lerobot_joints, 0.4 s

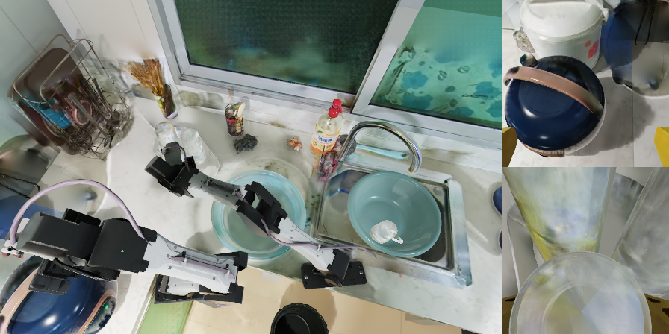R joints 59 151 133 -31 37 32, 417 267 78, 78 15 -60, 20 -98 2, 66. L joints 77 53 94 -79 0 0, 41 420 395, 17 79 -60, 98 -21 0, 94. Camera -120 31 972, 49 -3 -87, -8 -100 -1
{"right_j1.pos": 58.7, "right_j2.pos": 150.9, "right_j3.pos": 133.3, "right_j4.pos": -30.8, "right_j5.pos": 36.7, "right_j6.pos": 32.0, "right_grip.pos": 70, "left_j1.pos": 77.4, "left_j2.pos": 52.6, "left_j3.pos": 94.4, "left_j4.pos": -78.7, "left_j5.pos": 0.0, "left_j6.pos": -0.1, "left_grip.pos": 100}

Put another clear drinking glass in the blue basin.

{"right_j1.pos": 59.8, "right_j2.pos": 144.3, "right_j3.pos": 130.4, "right_j4.pos": -29.9, "right_j5.pos": 40.6, "right_j6.pos": 29.3, "right_grip.pos": 26, "left_j1.pos": 77.4, "left_j2.pos": 52.6, "left_j3.pos": 94.4, "left_j4.pos": -78.7, "left_j5.pos": 0.0, "left_j6.pos": -0.1, "left_grip.pos": 100}
